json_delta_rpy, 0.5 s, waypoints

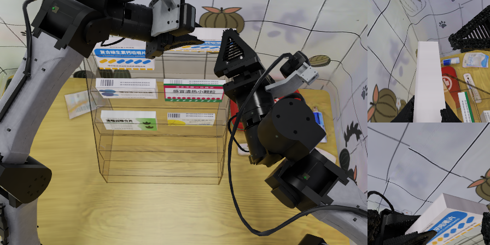R 319 -128 423, 98 19 10, 18 -47 -86, 94. L 369 -62 398, 10 -92 -39, -92 6 -38, 18. Camera -47 -26 869, 45 -1 -89, -1 -100 1

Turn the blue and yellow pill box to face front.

{"right": {"position": {"x": 0.0, "y": 0.0, "z": 0.5}, "rotation": {"roll": 0.1, "pitch": -0.1, "yaw": 0.0}}, "left": {"position": {"x": 10.2, "y": 4.4, "z": -22.6}, "rotation": {"roll": 1.9, "pitch": 8.4, "yaw": 0.9}, "grip": 0.16}}
